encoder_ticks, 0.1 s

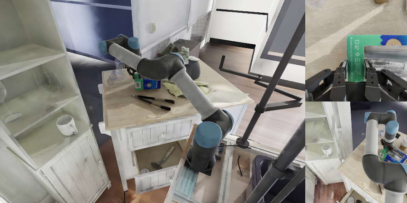R joints -18 -147 -26 -268 -82 219, 601 -370 746, 10 -17 -98, -85 -53 0, 30. Camera 10 575 1344, 35 -72 -60, -90 -43 0
1844,374,1749,-999,1111,4545,30

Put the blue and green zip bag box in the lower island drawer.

1897,538,1533,-948,1118,4582,0
